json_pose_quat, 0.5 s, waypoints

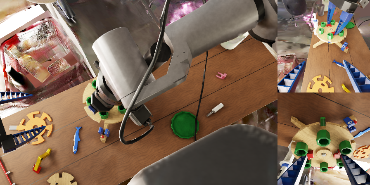R 375 -11 262, 26 10 -96, -35 94 0, 76. L 404 182 296, 3 -86 -51, -100 -4 1, 91. Camera 131 19 878, 32 -16 -93, -45 -89 0
{"right": {"position": [0.375, -0.011, 0.262], "rotation": [0.139, -0.177, 0.974, 0.026], "gripper": 0.076}, "left": {"position": [0.404, 0.182, 0.296], "rotation": [0.346, 0.626, -0.602, 0.354], "gripper": 0.091}}

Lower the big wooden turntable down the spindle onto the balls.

{"right": {"position": [0.373, -0.011, 0.251], "rotation": [0.138, -0.178, 0.974, 0.026], "gripper": 0.034}, "left": {"position": [0.404, 0.181, 0.296], "gripper": 0.092}}
